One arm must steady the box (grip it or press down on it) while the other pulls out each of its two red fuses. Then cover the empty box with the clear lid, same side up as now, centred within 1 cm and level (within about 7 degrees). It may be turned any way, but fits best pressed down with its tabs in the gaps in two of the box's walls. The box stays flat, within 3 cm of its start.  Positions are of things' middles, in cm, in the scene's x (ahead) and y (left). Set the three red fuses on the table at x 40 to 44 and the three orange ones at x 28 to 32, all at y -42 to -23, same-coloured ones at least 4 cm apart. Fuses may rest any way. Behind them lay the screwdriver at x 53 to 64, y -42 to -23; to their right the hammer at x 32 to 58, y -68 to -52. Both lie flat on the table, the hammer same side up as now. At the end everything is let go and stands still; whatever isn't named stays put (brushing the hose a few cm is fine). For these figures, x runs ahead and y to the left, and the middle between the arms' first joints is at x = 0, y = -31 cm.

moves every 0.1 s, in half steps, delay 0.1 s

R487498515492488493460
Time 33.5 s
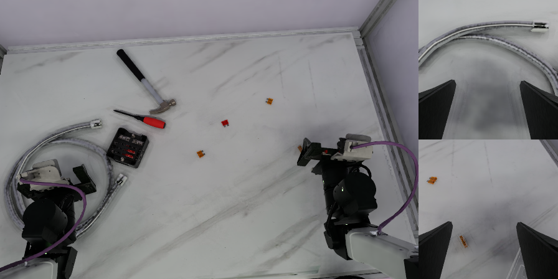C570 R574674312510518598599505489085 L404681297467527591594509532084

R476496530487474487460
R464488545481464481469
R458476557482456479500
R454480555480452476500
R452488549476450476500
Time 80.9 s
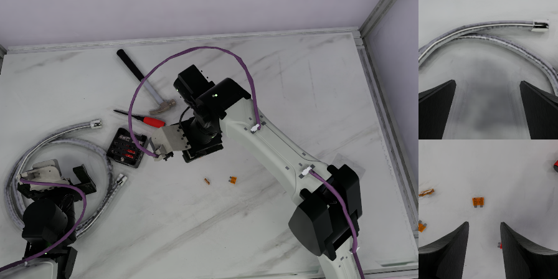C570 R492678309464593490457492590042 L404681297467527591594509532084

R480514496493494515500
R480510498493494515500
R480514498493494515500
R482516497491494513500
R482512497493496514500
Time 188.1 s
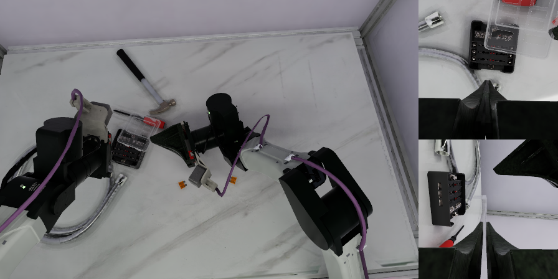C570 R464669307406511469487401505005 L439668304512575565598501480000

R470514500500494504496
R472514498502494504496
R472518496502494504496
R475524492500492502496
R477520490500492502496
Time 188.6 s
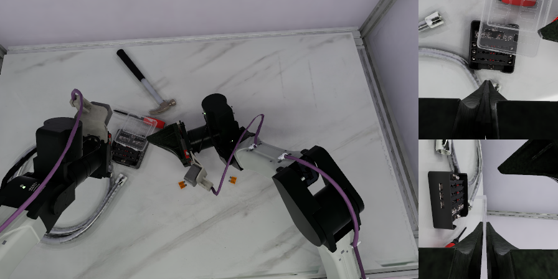C570 R462671308406511469487401506005 L439668304512575565598501480000

R481516491502494504496
R485512491502494504496
R485510491502494504496
R485512491502494504496
R485512491502494504496
R485512491502494504496
R485512491502494504496
R485512491502494504496
R487510491500494504496
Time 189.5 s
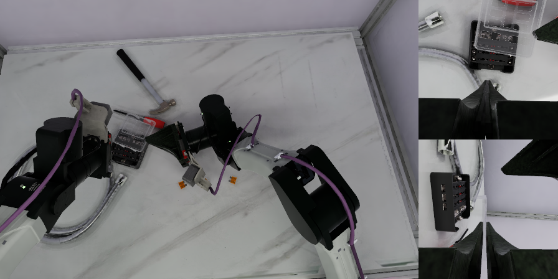C570 R460673308406511468487401506005 L439668304512575565598501480000

R490500493
R496490496
R498486498
R498488498
R500488498
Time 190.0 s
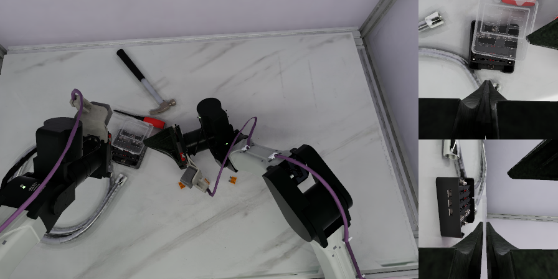C570 R459674307406510468487401506005 L439668304512575565598501480000

R500490498
R500490498
R500490496
R500490496
R500490496
R500492498
R500498498500500500496
R500500500
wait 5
R500496494500496500496
R499490490500492500496
R499486484502488500496
R500480480502484502496
R498488478502484502496
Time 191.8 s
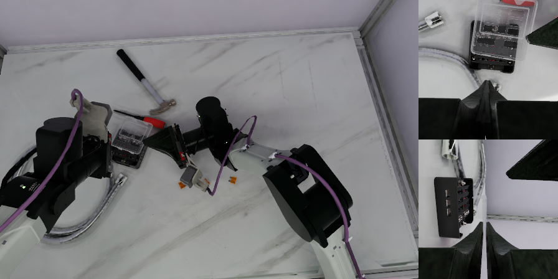C570 R459674307407510466487401506005 L439668304512575565598501480000

R494492477500486502496
R493494481500488500496
R491502483500490500496
R491510485498490500496
R495514486498492500496
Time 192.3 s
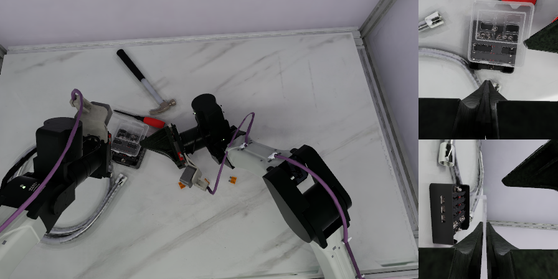C570 R457672305408510462488401504005 L439668304512575565598501480000

R499516488496494498496
R501510488496494500496
R501504490
R501504490
R501504490
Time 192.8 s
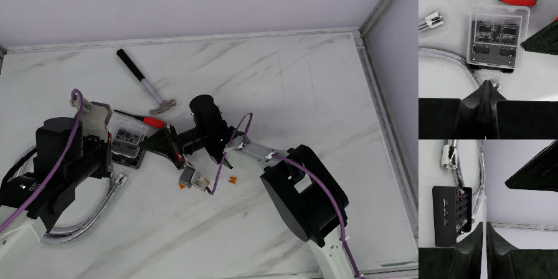C570 R457674305409510461487401505005 L439668304512575565598501480000

R501502490
R501502490
R501502490
R501502492
R501502490
R501502492
R500500494
R500500494
R500500494
R500500494
R500500494
R500500494
R500500494
R500500496
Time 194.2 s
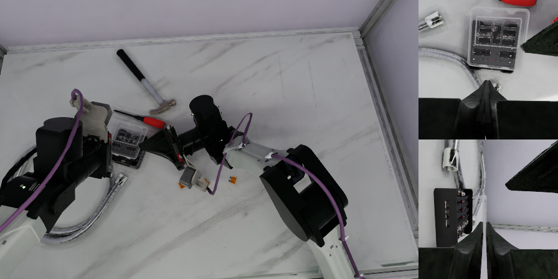C570 R457674304409510460487401505005 L439668304512575565598501480000

R500502496
hold
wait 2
R498506498
R496510498
R492514495500498498496
